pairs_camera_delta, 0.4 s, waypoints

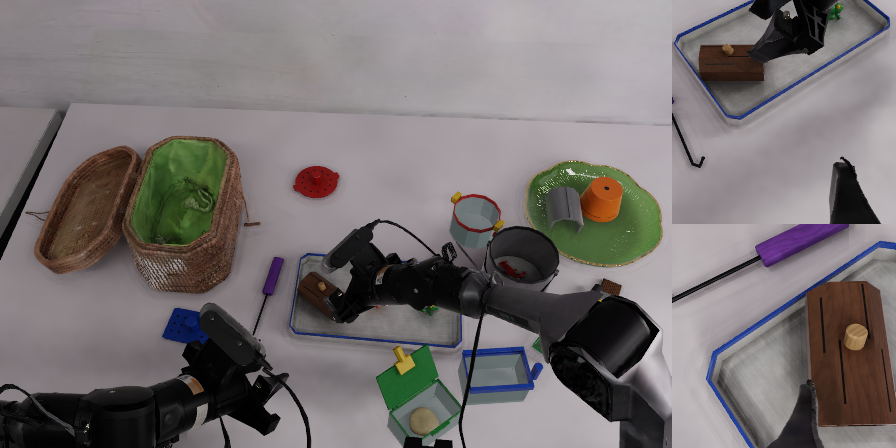R 14 104 1043, -49 13 86, 66 -59 46, 63. L -85 183 811, 53 -4 85, 73 54 -43, 35. Camera 957, 0 -62 -78

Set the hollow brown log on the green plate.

R: position x=-3 y=+5 z=+0 rotation rx=-0.2 ry=-0.3 rz=-0.4 grip=-1 | L: position x=+0 y=+0 z=+0 grip=-1
